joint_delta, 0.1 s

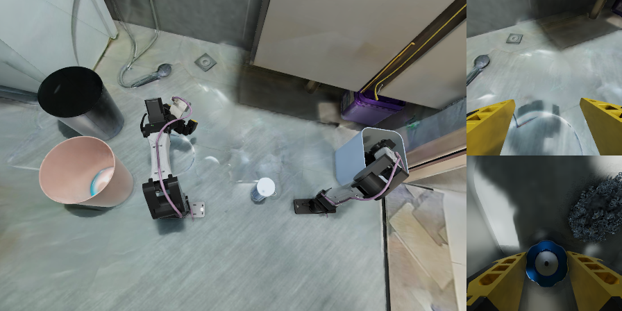R joints -50 93 54 -45 -6 49, 197 -519 35, 14 0 -99, -98 15 -14, 55. L joints 12 80 62 -33 34 35, 369 293 197, 63 -44 -64, -58 -81 -1, 94. Camera -119 185 1045, 34 -10 -93, -4 -99 10

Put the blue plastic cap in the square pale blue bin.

R500500499500500499517 L500500500500500500501
